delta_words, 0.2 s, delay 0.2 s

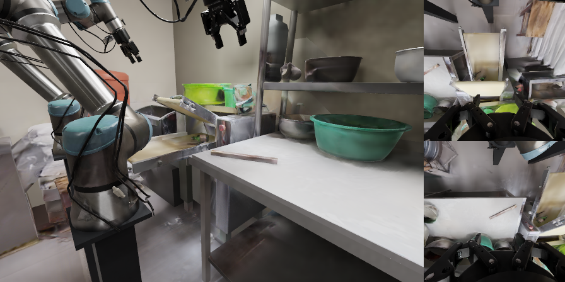R 57 -101 618, 35 88 32, -64 -3 77, 87. L -418 -109 1169, 38 87 32, -66 1 75, 88. Camera 378, 0 29 96, 100 0 0

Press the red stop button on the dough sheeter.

R right 29 down 10 away 16 ccw 1 tipright 1
